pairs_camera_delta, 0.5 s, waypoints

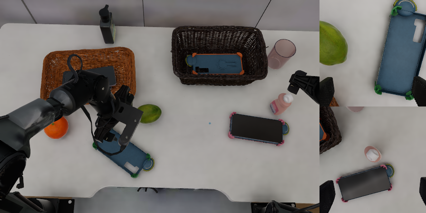R 383 -31 736, 6 4 100, 91 41 -7, 99. L -110 47 830, 18 42 89, -41 85 -32, 91. Camera 907, 1 -35 -94

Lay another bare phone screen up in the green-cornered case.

R: position x=+0 y=+0 z=+0 rotation rx=+0.1 ry=-0.1 rz=-0.1 grip=+1 | L: position x=-118 y=-158 z=+6 rotation rx=+3.8 ry=-10.4 rz=-27.3 grip=+1
